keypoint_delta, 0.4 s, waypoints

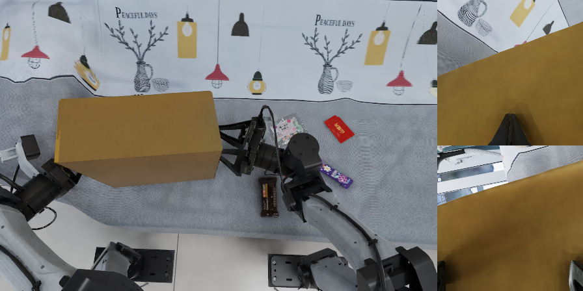R 3 600 224, -94 6 34, -1 98 -21, 93. L -291 582 184, 47 41 78, 63 -78 3, 0. Camera 806, 0 94 34, 100 0 0

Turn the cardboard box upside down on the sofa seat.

R493468500493503480494493478 L527485534533472484541477486
